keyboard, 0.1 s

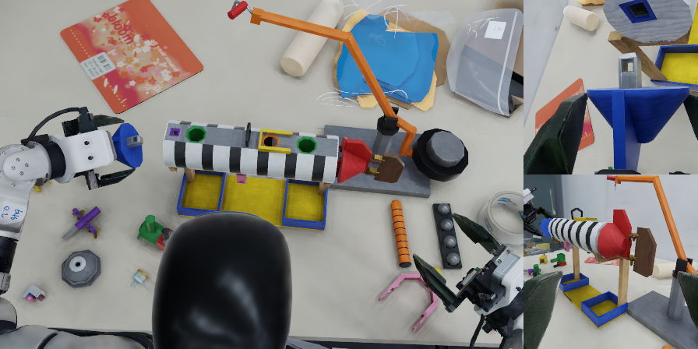R 238 702 302, -68 -21 70, 72 0 70, 81. L -204 702 452, 66 52 54, 22 56 -80, 68. Camera 893, 0 87 50, 100 0 0

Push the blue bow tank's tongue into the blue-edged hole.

L> d5 r2 w1 k1 e2 j2 x6
